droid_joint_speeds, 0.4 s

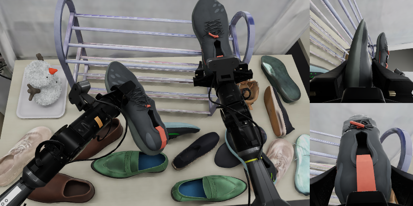R joints 10 79 -80 -32 31 17, 436 -264 411, 94 -7 -34, 1 -97 24, 95. L joints -42 81 -80 13 24 -86, 337 13 423, 76 -56 -32, 7 -42 91, 46. Camera -3 6 1046, 43 -10 -90, -5 -99 9

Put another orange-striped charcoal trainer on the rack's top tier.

[-0.07, 0.24, -0.36, 0.38, 0.37, -0.08, 0.46, 0.00, 0.00, 0.00, 0.00, 0.00, 0.00, 1.00]
